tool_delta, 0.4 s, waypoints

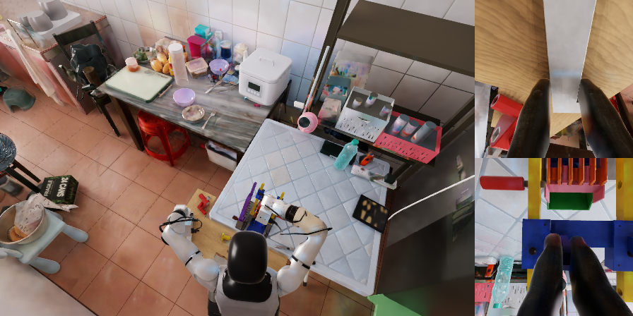R 167 1007 464, 17 89 42, -89 -4 44, 6. L -213 1180 452, 0 97 24, -100 0 0, 22. Camera 1199, 1 82 57, 100 -2 0

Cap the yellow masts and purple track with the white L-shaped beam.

R500500500500500500494 L496500482500500500478
